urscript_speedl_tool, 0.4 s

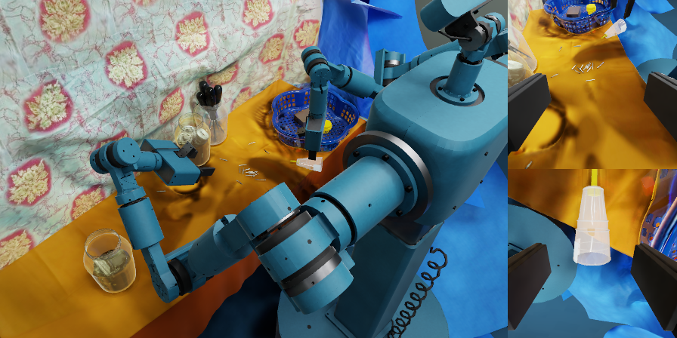R 189 926 975, 5 99 9, 23 -10 97, 59. L -145 811 801, 60 58 55, 64 6 -76, 72. Camera 1022, 0 72 69, 100 0 0

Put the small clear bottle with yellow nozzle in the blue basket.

speedl(in_tool([0.000, -0.011, 0.009, 0.01, 0.01, -0.03]), a=5) # right
rq_move(45) # right
speedl(in_tool([0.000, 0.000, 0.000, 0.00, 0.00, 0.00]), a=5) # left
rq_move(0) # left
